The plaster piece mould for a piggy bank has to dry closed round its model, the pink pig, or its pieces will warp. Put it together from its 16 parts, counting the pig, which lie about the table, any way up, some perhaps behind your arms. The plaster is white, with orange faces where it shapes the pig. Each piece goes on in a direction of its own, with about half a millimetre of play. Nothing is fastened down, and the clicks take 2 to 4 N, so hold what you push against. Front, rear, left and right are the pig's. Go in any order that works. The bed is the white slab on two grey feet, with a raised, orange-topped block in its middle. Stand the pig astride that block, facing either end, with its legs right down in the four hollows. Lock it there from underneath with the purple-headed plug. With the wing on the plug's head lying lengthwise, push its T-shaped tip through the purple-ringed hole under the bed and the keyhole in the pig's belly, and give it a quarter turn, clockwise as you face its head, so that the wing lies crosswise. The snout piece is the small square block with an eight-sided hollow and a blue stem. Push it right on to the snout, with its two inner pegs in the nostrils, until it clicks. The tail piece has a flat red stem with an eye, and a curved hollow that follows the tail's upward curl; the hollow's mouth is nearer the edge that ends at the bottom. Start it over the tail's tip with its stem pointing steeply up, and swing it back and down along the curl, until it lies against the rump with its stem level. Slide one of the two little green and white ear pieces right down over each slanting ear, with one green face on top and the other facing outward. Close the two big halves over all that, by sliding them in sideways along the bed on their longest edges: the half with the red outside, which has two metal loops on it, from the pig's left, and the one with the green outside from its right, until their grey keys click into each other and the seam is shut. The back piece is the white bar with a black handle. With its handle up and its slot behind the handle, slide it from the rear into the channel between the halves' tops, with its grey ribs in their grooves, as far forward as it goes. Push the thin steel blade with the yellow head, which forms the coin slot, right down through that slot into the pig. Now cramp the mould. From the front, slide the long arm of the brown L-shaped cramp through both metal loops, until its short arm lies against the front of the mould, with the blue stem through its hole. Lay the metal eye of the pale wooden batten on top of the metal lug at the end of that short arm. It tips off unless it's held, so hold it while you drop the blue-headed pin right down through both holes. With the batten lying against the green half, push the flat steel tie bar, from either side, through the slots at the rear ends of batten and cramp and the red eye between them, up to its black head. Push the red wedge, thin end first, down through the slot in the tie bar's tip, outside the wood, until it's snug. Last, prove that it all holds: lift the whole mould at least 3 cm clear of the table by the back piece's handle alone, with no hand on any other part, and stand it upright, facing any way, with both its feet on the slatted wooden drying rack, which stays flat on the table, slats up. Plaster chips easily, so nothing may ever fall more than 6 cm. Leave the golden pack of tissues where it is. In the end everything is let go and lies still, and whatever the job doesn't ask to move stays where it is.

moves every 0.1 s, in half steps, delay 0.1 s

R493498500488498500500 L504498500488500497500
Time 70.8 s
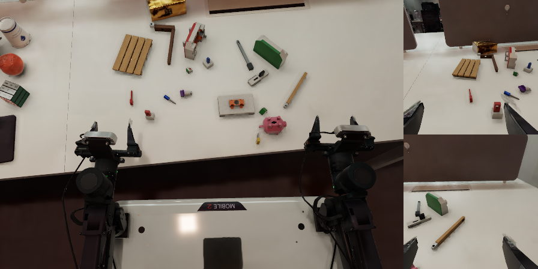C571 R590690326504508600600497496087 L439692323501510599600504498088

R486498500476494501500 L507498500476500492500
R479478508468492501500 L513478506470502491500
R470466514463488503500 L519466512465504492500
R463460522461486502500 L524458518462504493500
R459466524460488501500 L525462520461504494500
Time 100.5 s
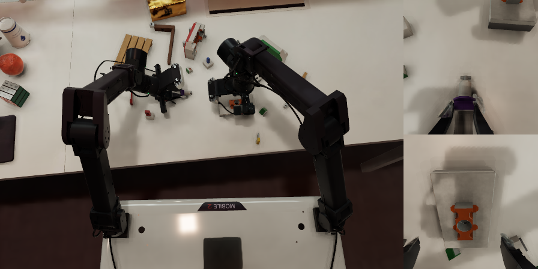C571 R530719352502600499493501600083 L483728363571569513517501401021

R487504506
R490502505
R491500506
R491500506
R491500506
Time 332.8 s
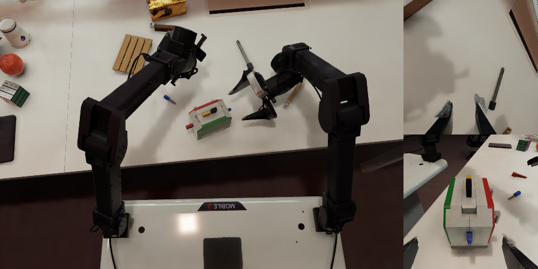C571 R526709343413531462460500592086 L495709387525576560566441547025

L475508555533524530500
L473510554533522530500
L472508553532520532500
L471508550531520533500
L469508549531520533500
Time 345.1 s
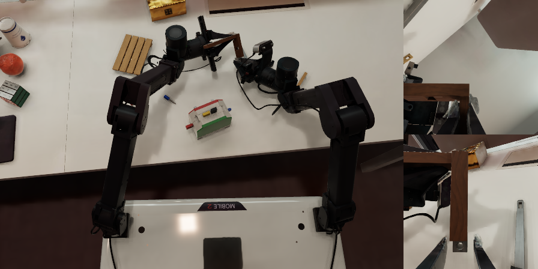C571 R529717389427524564568542561026 L525700400593505536474438574010

R498504499
R497504498
R497504498
R498504499
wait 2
R500500500498500499474
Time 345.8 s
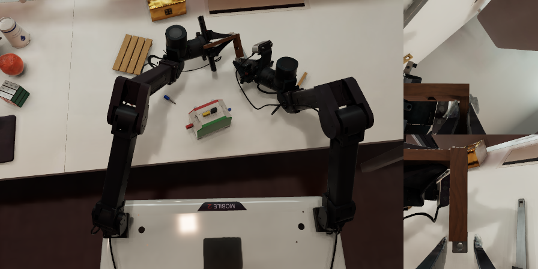C571 R529718389427525564568542560026 L525700400593505536474438574010

R500500500498500499474
R500500500500500500486
R500498500500500500486
R500498500500500500486
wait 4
L500500500500500500514
L500500500500500500510
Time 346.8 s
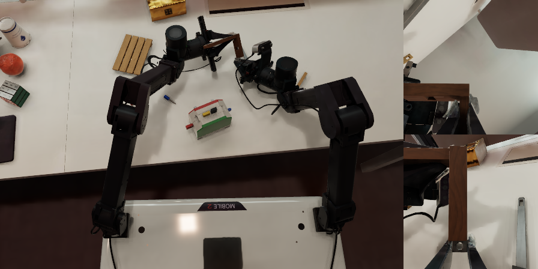C571 R529718389428526564568543560014 L525700400593505536474438574011

L500500500500500500508
R500494500
R500494500
R500494500
R500494500 L489500495
R500496500 L479498492
L483494494
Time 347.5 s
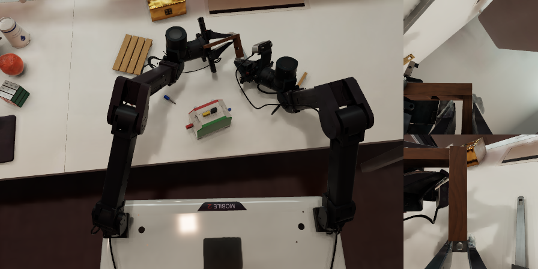C571 R529718388427526563568543560014 L525702398593505536474439575019

R502496504 L482488496
L480490494
L480488494
L482486496
L484488495
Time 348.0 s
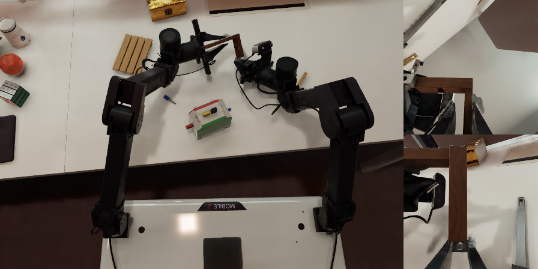C571 R529718389428526564568543560014 L520702398593505536474439575019

L484490495
L484490495
L488488497
L494488499
L497488501
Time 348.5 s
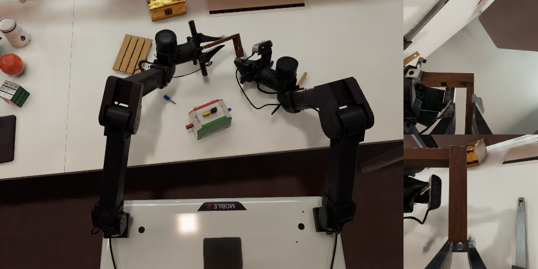C571 R529718389428526564568543560014 L518701396593505536474439575019

L497490501
L497492501
L497490501
L497492501
L500496500
hold
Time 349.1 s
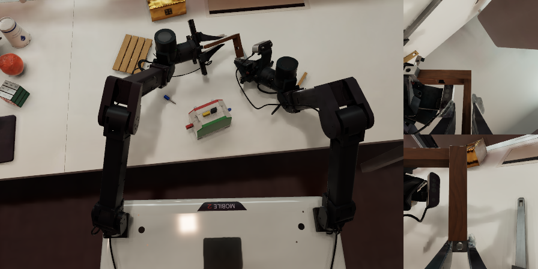C571 R529718389428526564568543560014 L518700396593505536474438574019

hold
R513512494492504490490 L493500496513500506500
R525524490487510480490 L485500490525502509500
R539522479483514471490 L476502485536502513500
R545518469481514467490 L468504483542502517500
R550514461482510465490 L468504480543502518500
